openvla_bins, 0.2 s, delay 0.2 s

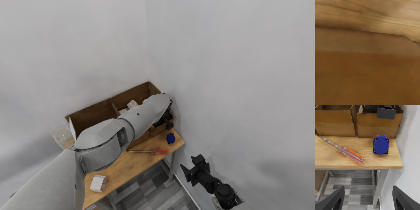R 141 271 734, -49 -29 82, 84 -41 35, 63. L -11 111 953, -23 62 75, -73 40 -56, 1. Base. Camera 836, 0 -67 -75

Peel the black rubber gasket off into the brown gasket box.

128 128 128 128 128 128 182 126 127 131 130 128 126 0 128 128 128
